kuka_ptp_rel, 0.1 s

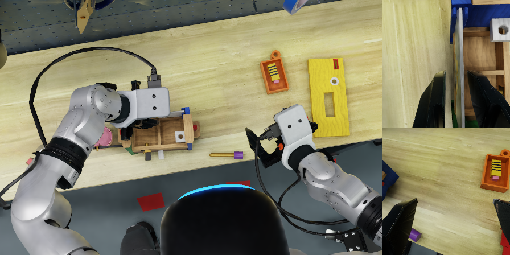R joints -12 -52 39 -13 55 10 -14, 256 -127 85, 72 35 -60, 37 -92 -10, 78. L joints -62 46 -59 24 -14 11 -59, 292 80 79, 0 -52 -85, -100 4 -2, 22. Camera 103 32 1029, 17 -2 -99, -11 -99 0

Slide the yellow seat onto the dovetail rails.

R: PTP_REL {A1 -0.60, A2 -0.46, A3 -0.79, A4 1.51, A5 2.04, A6 1.45, A7 0.14}
R: GRIP(78.6)
L: GRIP(22.5)
